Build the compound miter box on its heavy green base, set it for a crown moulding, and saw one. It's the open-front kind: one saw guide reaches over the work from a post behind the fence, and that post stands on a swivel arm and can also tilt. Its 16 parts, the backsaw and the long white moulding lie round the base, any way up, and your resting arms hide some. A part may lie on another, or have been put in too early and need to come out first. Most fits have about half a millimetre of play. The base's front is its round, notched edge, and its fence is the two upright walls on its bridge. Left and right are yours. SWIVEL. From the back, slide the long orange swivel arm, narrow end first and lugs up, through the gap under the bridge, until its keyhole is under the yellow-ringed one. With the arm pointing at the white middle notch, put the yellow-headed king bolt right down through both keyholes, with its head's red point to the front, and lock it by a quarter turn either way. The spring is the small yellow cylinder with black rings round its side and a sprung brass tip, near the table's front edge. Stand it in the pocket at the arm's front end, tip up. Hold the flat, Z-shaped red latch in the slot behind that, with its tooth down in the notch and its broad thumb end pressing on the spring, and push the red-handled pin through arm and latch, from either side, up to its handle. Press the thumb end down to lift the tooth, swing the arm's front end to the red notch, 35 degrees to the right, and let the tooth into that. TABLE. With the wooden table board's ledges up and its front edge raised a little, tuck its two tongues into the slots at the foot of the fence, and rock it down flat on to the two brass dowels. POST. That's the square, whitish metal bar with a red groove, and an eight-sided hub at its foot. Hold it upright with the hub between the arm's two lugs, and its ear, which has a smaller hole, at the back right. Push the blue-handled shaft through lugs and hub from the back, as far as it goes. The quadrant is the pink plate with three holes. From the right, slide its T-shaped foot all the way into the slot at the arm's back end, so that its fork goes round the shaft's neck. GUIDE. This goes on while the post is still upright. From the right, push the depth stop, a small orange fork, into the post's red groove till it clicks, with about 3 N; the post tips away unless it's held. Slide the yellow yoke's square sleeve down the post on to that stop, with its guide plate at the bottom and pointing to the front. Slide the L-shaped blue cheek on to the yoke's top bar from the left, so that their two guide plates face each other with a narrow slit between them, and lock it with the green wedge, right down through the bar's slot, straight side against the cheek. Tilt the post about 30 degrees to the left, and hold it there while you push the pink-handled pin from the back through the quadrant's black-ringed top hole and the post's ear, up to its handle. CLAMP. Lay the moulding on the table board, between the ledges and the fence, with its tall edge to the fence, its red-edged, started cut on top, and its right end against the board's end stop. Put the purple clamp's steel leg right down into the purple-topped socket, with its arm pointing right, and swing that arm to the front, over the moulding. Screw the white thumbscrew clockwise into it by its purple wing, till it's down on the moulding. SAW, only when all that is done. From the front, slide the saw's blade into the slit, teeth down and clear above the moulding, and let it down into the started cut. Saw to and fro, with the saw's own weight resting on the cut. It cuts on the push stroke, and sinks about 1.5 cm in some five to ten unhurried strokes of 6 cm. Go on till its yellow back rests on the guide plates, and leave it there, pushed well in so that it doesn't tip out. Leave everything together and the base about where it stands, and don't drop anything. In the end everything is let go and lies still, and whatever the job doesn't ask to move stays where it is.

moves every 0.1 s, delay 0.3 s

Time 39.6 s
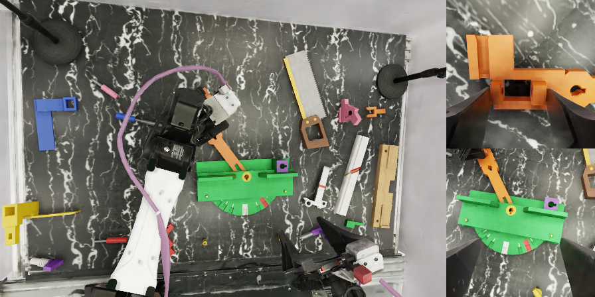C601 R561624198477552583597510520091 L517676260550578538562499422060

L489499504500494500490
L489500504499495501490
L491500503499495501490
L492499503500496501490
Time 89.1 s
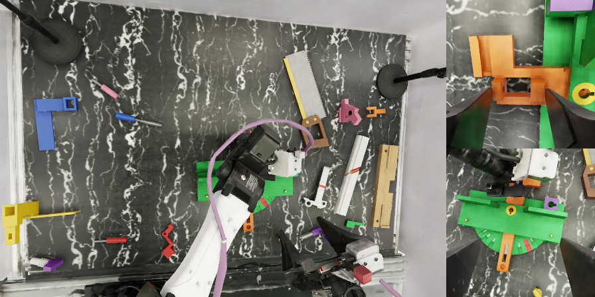C601 R561624198477552583597510520091 L551674233556582507503506400060

L498506497
L498506497
L498506497
L498506497
L498506497
L498505495499501501500
L499504493
L499502492500502500500
L499500492501503499500
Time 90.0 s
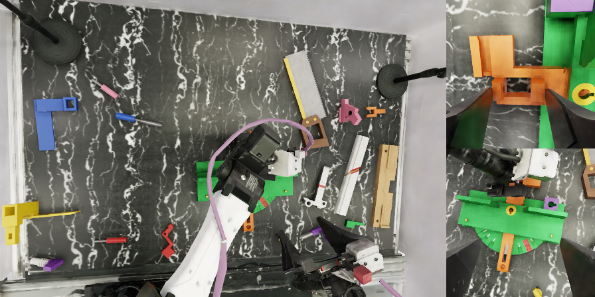C601 R561624198477552583597510520091 L551673233556582507504506400060

L499500492501503500500
L498499492
L498499493
L498500493
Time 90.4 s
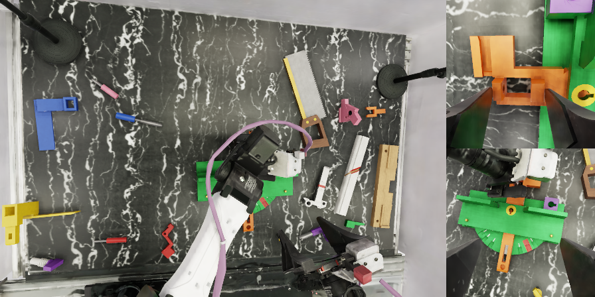C601 R561624198477552583597510520091 L551673233558581508504507400060

L498500493
L497500493
L498499493
L497499493
L497499493
L498500493
L497500494
L497500494
L497500495
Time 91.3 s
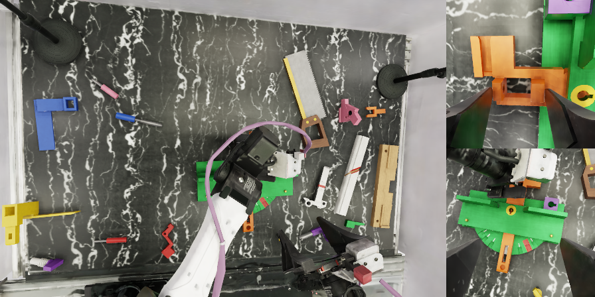C601 R561624198477552583597510520091 L551673232558581508504507400060

L497499496
L497500497
L496500497
L496499499
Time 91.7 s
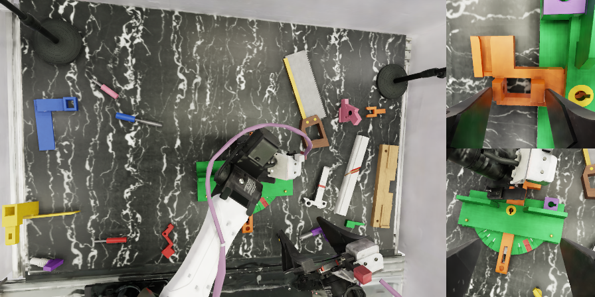C601 R561624198477552583597510520091 L551674232558581507502507400060

L496499499
L496500500
L497500500
L497500500
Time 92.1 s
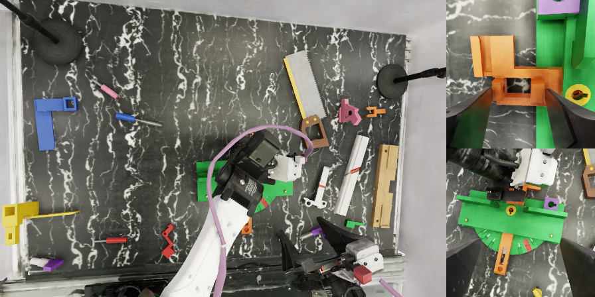C601 R561624198477552583597510520091 L551674231558581506501507400060

L497499500
L497499500
L497499500
L497500501
L497499501
L498500501
L498500501
L498500501
L499500502
L499500502
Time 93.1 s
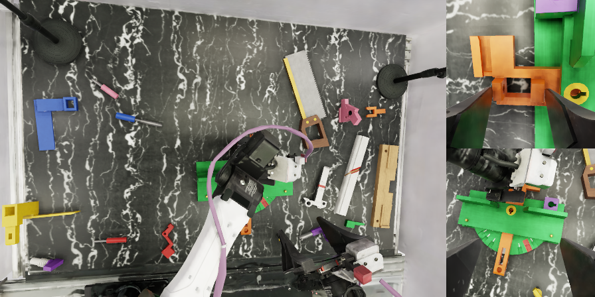C601 R561624198477552583597510520091 L551674230557582506501507400060

L499500502
L498499503501498499500
L498499504501498499500
L498499503
L501499503
L502499503
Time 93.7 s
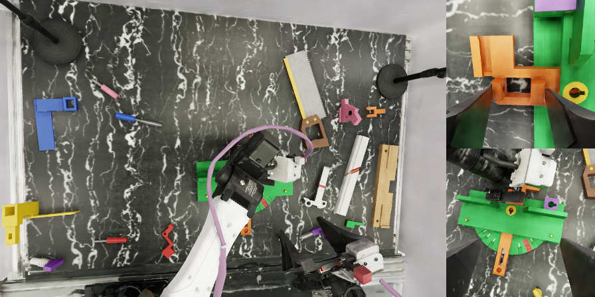C601 R561624198477552583597510520091 L551674230557582506501506400060

L502499504
L502499504
L502499504
L502499504
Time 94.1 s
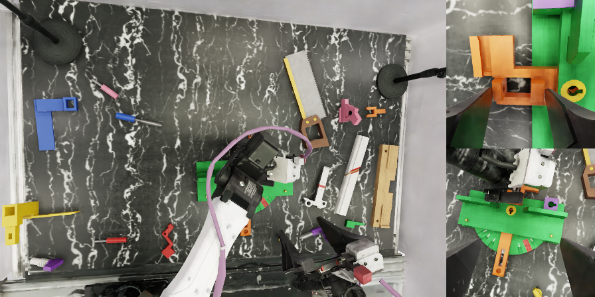C601 R561624198477552583597510520091 L550674230557582506501506400060

L502499504
L502499504
L502499504
L502499504
L502499504
L502499504
L502499504
L502499504
L502499503
L501500502
L501500502
L501500502
L501500502
L501499502
L501500502
L501500502
L501500502
L501500502
L501500502
L502499503
L502499505502500499500
L502499505
L502499504
L502499504
L502499505
L502499504
L502499504
L502499504
L501499504
L501499502
hold
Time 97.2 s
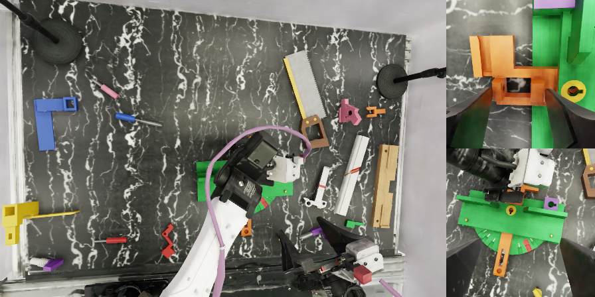C601 R561624198477552583597510520091 L551673230558582507503506400060

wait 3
L500499502
L499499503
L499499503
L499499503
L499499503
L499499503
L499499502
L499499502
L499499502
L499499502
hold
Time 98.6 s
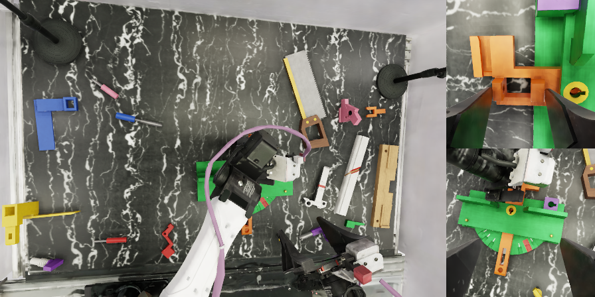C601 R561624198477552583597510520091 L551673230558581507503507400060

hold
hold
hold
L500499499
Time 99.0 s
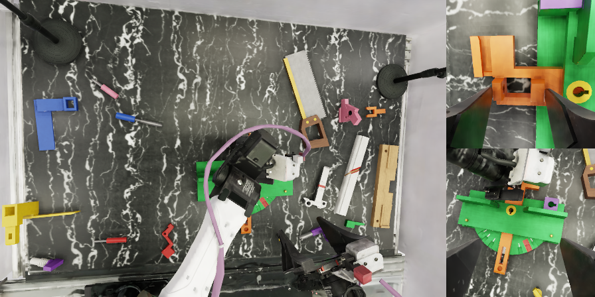C601 R561624198477552583597510520091 L550673231558581507502507400060

L501499498
L500499498
L500499498
L500499498
L500499498
L500499498
L500499498
L500499498
L500500498
hold
hold
hold
hold
hold
L500500498
L500500498
L499500498
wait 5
L499500498
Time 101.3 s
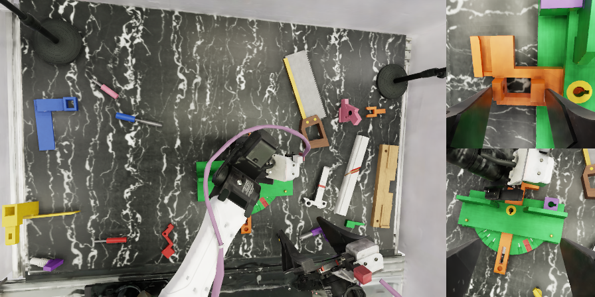C601 R561624198477552583597510520091 L550673231558581508502508400060

L500500497
L500500498
hold
hold
hold
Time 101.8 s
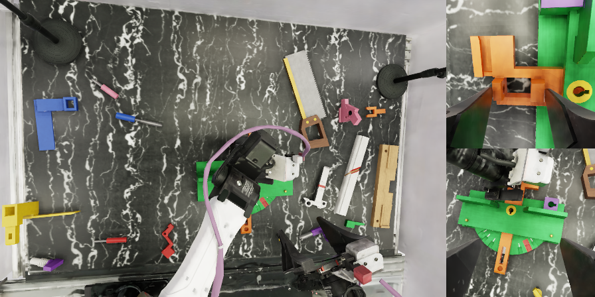C601 R561624198477552583597510520091 L550674231558581508503508400060

hold
hold
L500500498
L500500498
L500500498
L500500498
L500500498
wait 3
L501500498
L501500498
L501500498
L502500498
L502500498
L502500499
L502500498
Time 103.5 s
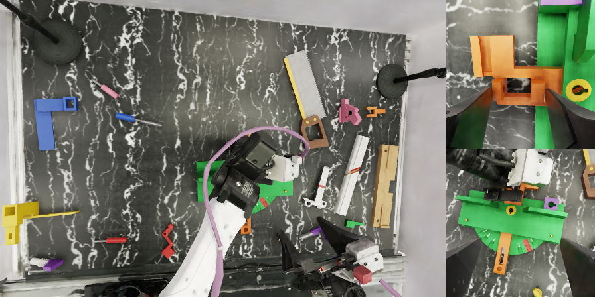C601 R561624198477552583597510520091 L550674230557582508503508400060

L502500499
L502500499
L502500499
hold
L502500499
hold
hold
hold
L502500499
L502500500
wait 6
L501500502
L501500502
L501500502
L501500502
L501500502
L501500502
L501500502
L501500502
L501500502
L501500502
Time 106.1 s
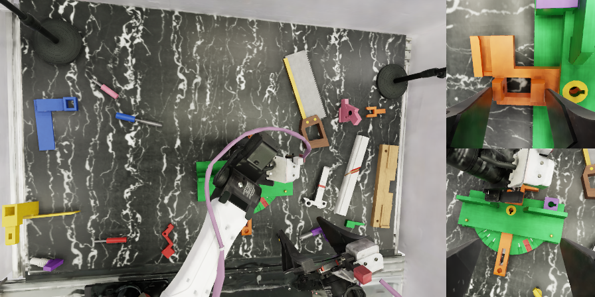C601 R561624198477552583597510520091 L550674230557582507503507400060

L501500502
hold
L501500502
hold
hold
hold
L500500502
L500500503
L500500503
L500500502
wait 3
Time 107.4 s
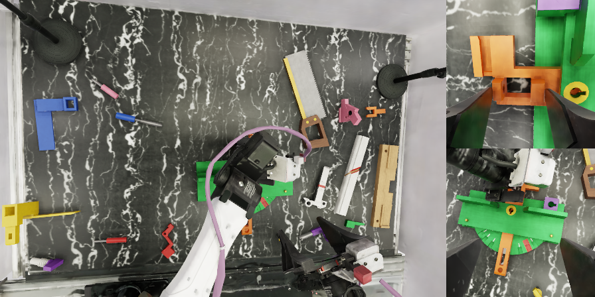C601 R561624198477552583597510520091 L551674230557582507503507400060

hold
hold
hold
hold
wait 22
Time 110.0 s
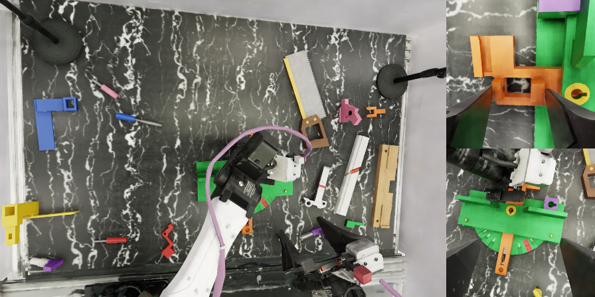C601 R561624198477552583597510520091 L551673231558581508503508400060

hold
hold
hold
hold
hold
hold
hold
L499500499
L498500498
L498500499
L498500499
hold
L499500498
L499500498
L499500498
L499500499
L499500499
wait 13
L498499500
L497498500501500499500
L498498499
L501499497
L502499499
L503499501
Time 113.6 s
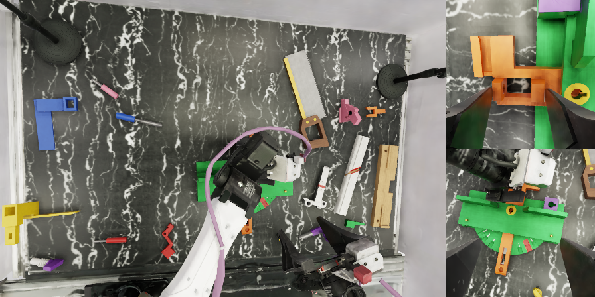C601 R561624198477552583597510520091 L551673231558581508502508400060

L501499502
L499498503
L499498503
L500498501
hold
L502499500
L502498501
L502498501
L501498502
L501498502
L501498501
L501498501
L501499501
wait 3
L500499501
hold
hold
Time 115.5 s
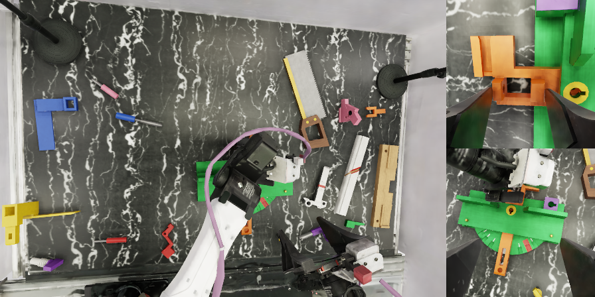C601 R561624198477552583597510520091 L551673230558581508502508400060

L501499500
hold
hold
hold
hold
L500499501
L500499502
hold
L501499500
hold
hold
hold
hold
L500499502
L500499503
L500499502
L501499501
hold
hold
hold
hold
L500499502
L500499503
L500499502
L501499501
hold
hold
hold
hold
L500499502
L500499504
L500499502
L501499500
hold
hold
hold
hold
L500499502
L499499504
L500499502
L501499500
hold
hold
hold
hold
L500499501
L500499502
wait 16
L501500502
L501500502
L501500502
L501500502
L501500502
L501500502
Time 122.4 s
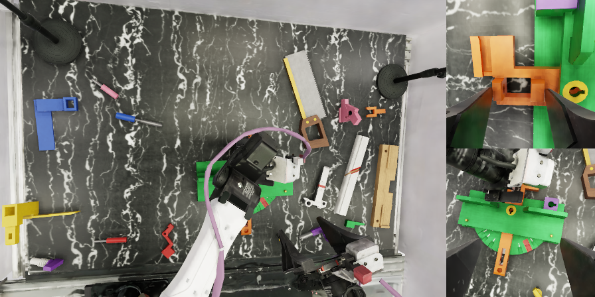C601 R561624198477552583597510520091 L550673230558581507502507400060

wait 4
L501500502
L501500502
L501500502
hold
hold
L500500502
L500500502
